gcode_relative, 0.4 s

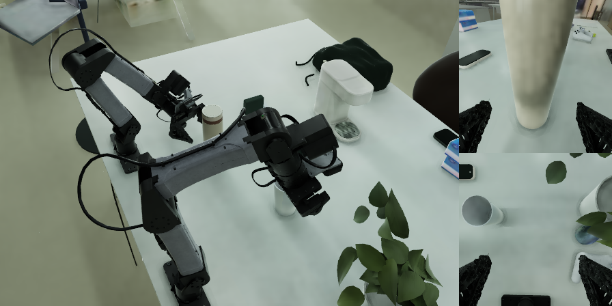R 274 -319 289, 42 2 -91, 0 -100 -2, 94. L 223 158 99, 36 -90 -24, -93 -38 3, 94. Camera -125 -767 999, 31 63 -71, 90 -43 0

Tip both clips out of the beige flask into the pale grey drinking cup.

T2 G91 G1 X9.3 Y-17.9 Z-9.8 A-2.0 B-1.0 C-3.6 S94.0
